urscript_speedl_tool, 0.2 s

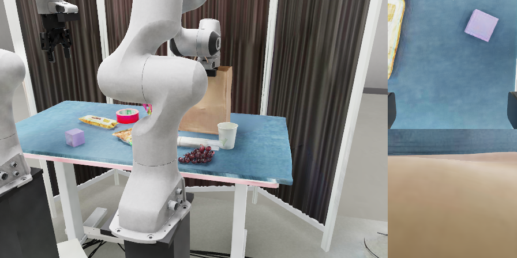R 60 390 1258, 0 100 0, -96 0 30, 85. L -490 190 1167, 2 100 1, -24 2 -97, 85. Camera 504, 0 37 93, 100 0 0

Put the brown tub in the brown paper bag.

speedl(in_tool([0.005, 0.002, -0.012, 0.00, 0.02, 0.00]), a=5) # right
rq_move(6) # right
speedl(in_tool([0.000, 0.000, 0.000, 0.00, 0.00, 0.00]), a=5) # left
rq_move(0) # left
